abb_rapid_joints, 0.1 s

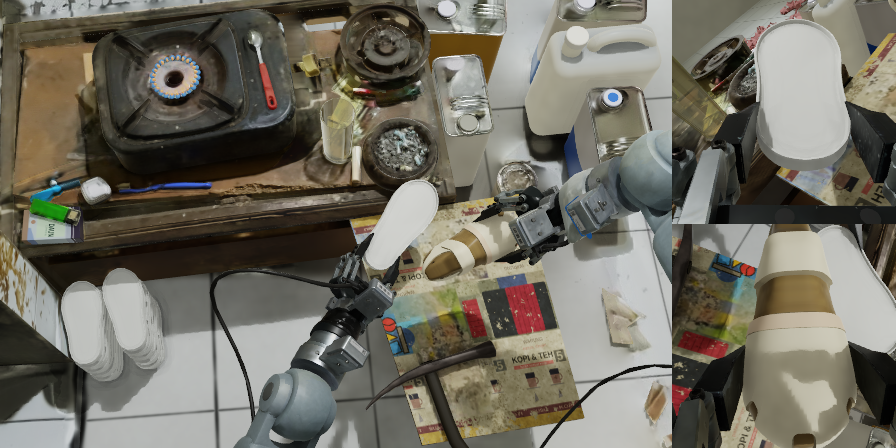R joints 37 39 -83 66 39 30 -69, 565 -234 211, 3 59 -81, 82 44 36, 64. L joints 56 -86 -1 -99 26 24 14, 586 -86 141, 84 -48 -26, -54 -70 -47, 54. Camera 138 14 1405, 36 -2 -93, -6 -100 0
T_ROB_R: MoveAbsJ [37.4,38.6,-83.1,66.2,38.5,30.2,-68.9], vmax, fine, tool0;
T_ROB_R: g_MoveTo 64.1;
T_ROB_L: MoveAbsJ [56.0,-86.2,-1.4,-99.2,26.4,24.2,14.4], vmax, fine, tool0;
T_ROB_L: g_MoveTo 54.3;

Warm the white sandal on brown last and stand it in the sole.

T_ROB_R: MoveAbsJ [37.4,38.5,-82.9,66.3,38.7,30.2,-68.8], vmax, fine, tool0;
T_ROB_R: g_MoveTo 23.4;
T_ROB_L: MoveAbsJ [55.9,-87.4,-0.4,-96.4,16.6,26.0,10.4], vmax, fine, tool0;
T_ROB_L: g_MoveTo 13.4;
